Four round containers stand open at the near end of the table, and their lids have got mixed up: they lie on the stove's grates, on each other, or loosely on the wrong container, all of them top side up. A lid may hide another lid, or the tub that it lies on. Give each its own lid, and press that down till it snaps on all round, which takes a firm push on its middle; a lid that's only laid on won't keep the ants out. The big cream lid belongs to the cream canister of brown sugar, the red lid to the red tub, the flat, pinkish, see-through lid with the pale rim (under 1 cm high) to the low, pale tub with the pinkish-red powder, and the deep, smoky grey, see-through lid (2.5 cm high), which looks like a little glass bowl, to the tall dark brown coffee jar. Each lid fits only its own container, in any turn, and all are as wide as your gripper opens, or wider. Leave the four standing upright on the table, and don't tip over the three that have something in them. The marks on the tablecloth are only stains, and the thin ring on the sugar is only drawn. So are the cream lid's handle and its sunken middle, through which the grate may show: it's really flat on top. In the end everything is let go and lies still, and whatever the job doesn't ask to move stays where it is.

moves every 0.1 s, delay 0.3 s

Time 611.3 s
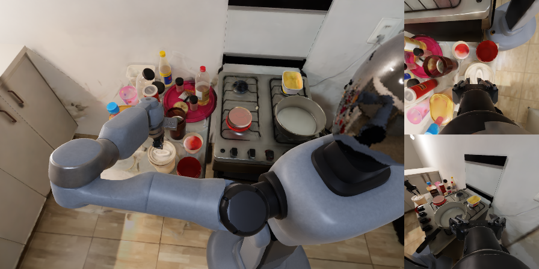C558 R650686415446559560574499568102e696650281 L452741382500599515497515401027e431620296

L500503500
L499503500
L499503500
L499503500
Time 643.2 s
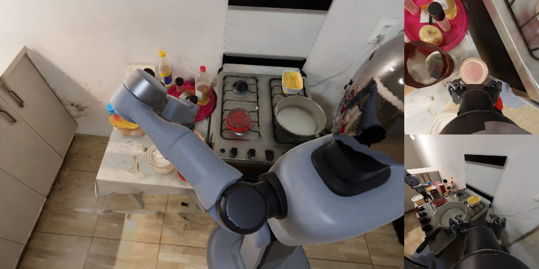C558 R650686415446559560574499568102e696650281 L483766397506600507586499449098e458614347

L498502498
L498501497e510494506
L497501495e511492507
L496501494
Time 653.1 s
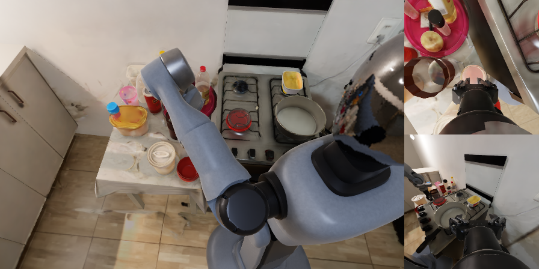C558 R650686415446559560574499568102e696650281 L485762401500600502586501449028e475607357

L506498516
L506500512
L504501509
L504502509
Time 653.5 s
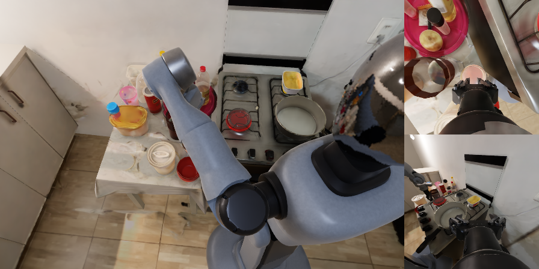C558 R650686415446559560574499568102e696650281 L486761403500600500586500449028e476607358

L506502510
L504502507
L502502502
L501503498
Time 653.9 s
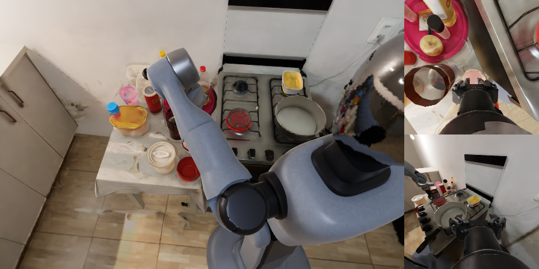C558 R650686415446559560574499568102e696650281 L488762406500600500586500449028e478609360

L501504497
L501504495
L501505494
L501506493
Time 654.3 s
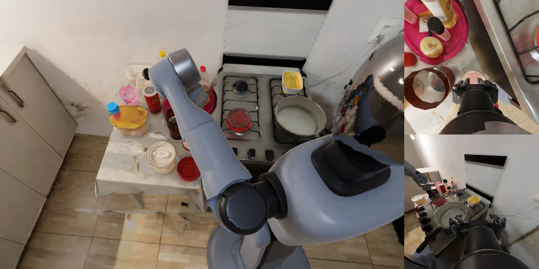C558 R650686415446559560574499568102e696650281 L488762407500600501586500449028e479609360

L501506493
L501506493
L501506493
L501506493
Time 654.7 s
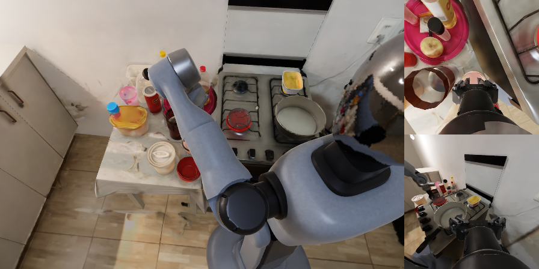C558 R650686415446559560574499568102e696650281 L488762407500600501586501449028e478608360

L501506493
L501506493
L501506493
L501506493
L501506493
L501506493
L501506493
L501506493
L501506493
L509493496499502499500e499494498
L526461503501506496500e498472489
L545421512503512493500e498447476
L551398515505515493500e499436465
L547408504505515495500e500444464
L531440496503511498500e500464474
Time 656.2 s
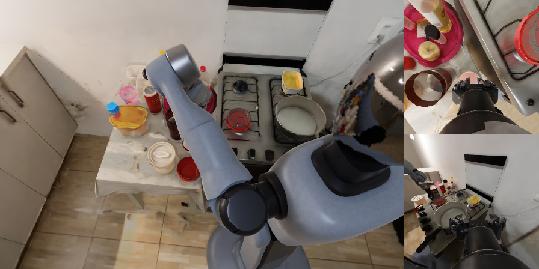C558 R650686415446559560574499568102e696650281 L498746408505600502581497441028e478600355

L513477494501505500500e500486489
L502497496
L499501498
hold
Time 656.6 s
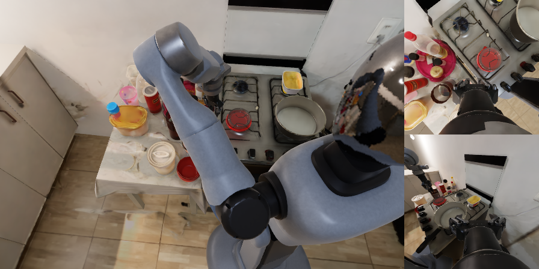C558 R650686415446559560574499568102e696650281 L511720409510599506571497429028e478583345

hold
L519502499502508499500e502501503
L557503494505523497500e508503508
L570503487505526496500e511503509
L541503488502514497500e506502505
